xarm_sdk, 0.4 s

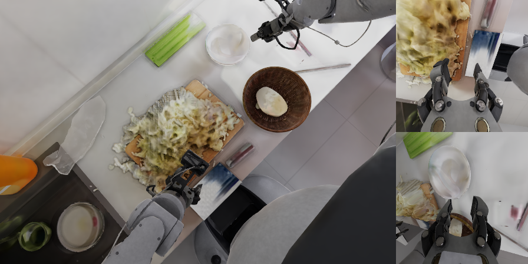R 448 -442 311, 44 25 -86, -18 -92 -36, 46. L 266 41 297, 9 -46 -88, -98 -18 -1, 54. Camera 247 28 1064, 14 -14 -98, -69 -72 0
right.set_servo_cartesian([448.3, -442.1, 310.8, -157.4, -20.9, -19.3])
right.set_gripper_position(326)
left.set_servo_cartesian([266.2, 41.1, 296.7, -179.4, -28.3, -79.9])
left.set_gripper_position(380)

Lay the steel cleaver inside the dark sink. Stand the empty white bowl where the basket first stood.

right.set_servo_cartesian([483.0, -465.6, 288.7, -152.7, -22.2, -21.4])
right.set_gripper_position(320)
left.set_servo_cartesian([229.1, -64.7, 264.8, -180.0, -29.6, -87.6])
left.set_gripper_position(384)
